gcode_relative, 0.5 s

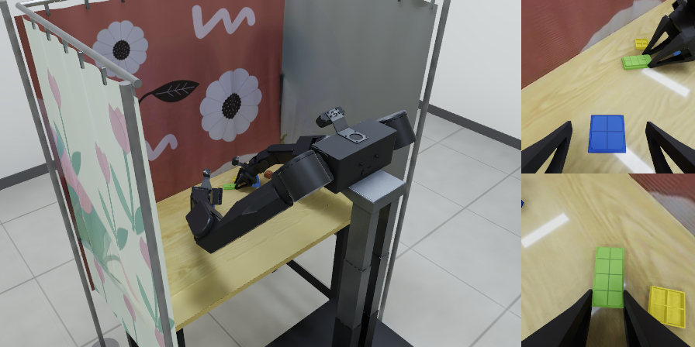R 622 -18 15, 40 56 -73, 82 -58 0, 30. L 573 158 73, 59 -58 -56, -71 -71 -1, 75. Camera -789 1011 1269, 64 -52 -56, -64 -77 0

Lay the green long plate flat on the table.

T1 G91 G1 X-5.1 Y4.8 Z25.6 A-0.1 B-0.1 C0.8 S0.0
T2 G91 G1 X-13.5 Y12.6 Z28.7 A0.1 B-0.1 C-0.1 S75.8
